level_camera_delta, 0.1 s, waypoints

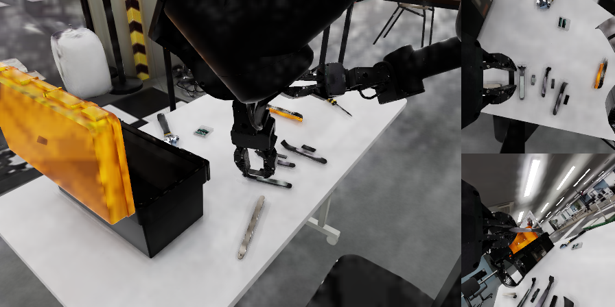R 118 338 780, -98 -3 -22, 10 82 -57, 15. L 58 489 640, 11 96 26, 94 -1 -33, 38. Camera 544, 0 57 82, 100 0 0

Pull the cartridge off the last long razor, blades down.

R500500500500500500485 L508526492497509503462
